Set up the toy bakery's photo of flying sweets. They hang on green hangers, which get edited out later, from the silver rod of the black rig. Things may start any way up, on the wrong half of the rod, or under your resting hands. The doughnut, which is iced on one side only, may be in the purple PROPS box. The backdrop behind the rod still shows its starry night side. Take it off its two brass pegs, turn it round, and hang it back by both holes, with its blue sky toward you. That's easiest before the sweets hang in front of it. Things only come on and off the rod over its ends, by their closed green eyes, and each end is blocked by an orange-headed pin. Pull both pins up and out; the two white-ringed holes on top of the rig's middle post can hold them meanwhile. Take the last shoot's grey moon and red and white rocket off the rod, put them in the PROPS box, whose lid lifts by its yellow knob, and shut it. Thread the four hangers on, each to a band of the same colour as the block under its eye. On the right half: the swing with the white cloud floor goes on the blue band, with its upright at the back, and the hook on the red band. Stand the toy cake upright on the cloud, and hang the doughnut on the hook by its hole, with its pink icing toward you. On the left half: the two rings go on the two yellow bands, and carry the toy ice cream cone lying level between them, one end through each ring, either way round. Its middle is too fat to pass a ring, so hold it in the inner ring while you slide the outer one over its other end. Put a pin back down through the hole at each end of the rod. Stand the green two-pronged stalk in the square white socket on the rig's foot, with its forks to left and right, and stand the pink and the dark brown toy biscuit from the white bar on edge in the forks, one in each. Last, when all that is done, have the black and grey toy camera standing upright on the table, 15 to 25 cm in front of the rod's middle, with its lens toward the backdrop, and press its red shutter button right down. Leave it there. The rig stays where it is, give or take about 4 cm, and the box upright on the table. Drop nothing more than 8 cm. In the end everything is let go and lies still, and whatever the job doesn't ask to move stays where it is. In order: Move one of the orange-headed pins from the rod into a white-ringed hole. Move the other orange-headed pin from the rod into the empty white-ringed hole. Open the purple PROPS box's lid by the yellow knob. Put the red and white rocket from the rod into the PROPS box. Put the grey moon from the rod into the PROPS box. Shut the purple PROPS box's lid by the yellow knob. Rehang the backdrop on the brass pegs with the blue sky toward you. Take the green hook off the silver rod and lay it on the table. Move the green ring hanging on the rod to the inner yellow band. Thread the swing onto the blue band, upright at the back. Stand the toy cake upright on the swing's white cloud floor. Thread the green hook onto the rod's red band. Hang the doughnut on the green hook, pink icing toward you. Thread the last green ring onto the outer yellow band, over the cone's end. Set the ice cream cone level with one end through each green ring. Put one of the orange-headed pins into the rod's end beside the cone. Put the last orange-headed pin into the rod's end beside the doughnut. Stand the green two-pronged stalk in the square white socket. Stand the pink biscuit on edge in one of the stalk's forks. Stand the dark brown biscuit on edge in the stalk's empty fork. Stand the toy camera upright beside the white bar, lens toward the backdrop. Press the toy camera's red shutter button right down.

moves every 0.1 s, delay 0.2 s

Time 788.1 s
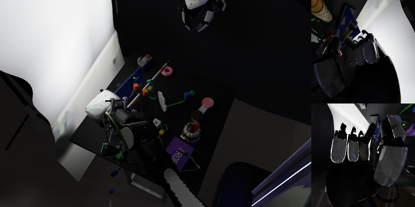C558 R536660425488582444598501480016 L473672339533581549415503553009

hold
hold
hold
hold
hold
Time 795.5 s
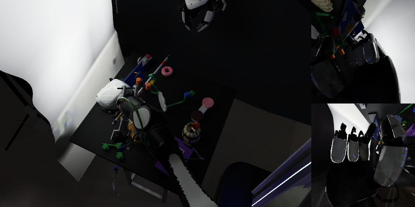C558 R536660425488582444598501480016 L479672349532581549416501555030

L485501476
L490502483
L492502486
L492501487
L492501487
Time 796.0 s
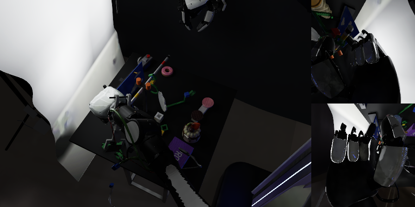C558 R536660425488582444598501480016 L475672343533581549416501555030

L494501489
L495501491
L495501492
L495501491
L495501490
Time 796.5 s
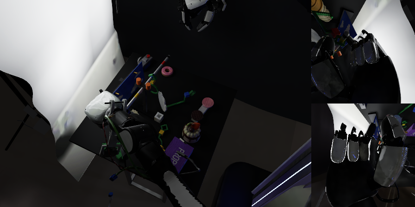C558 R536660425488582444598501480016 L473672339533580549417501555030

L494501490
L495501492
L497501495
L499501497
L499501498
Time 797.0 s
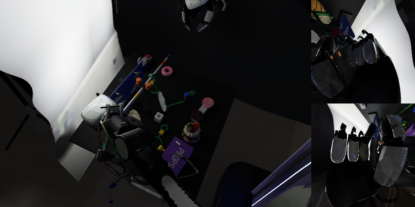C558 R536660425488582444598501480016 L471672336533580549416501555030

L499501497
L499501497
L500501498
hold
hold
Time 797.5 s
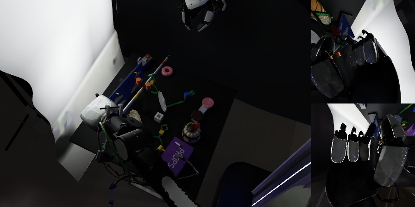C558 R536660425488582444598501480016 L471672335533580550416501555030

hold
L493499490
L487498481
L483498474501498498490
L482499470500497498490
L488494479499500504490
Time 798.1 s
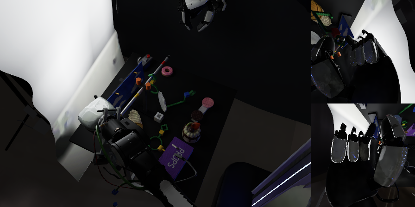C558 R536660425488582444598501480016 L469672332533581548418500557030

L493489488498503510490
L499482497497507514490
L503478501497509516490
L508472505497510516490
L511468507497510515490
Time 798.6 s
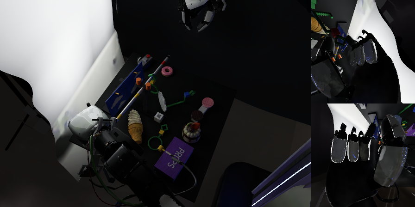C558 R536660425488582444598501480016 L464668323523588541422492562030

L515465509497511516490
L518465511497511515490
L524469513495512514490
L528473515494513514490
L533484520493512511490
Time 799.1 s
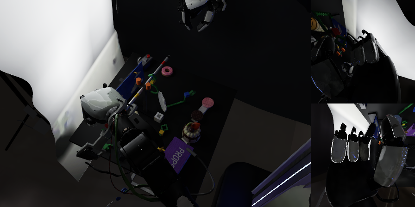C558 R536660425488582444598501480016 L469654327504595532438477575030

L535492523493511509490
L531497521493511507490
L532501523494510506490
L532506523493509505490
L535509524492510506490
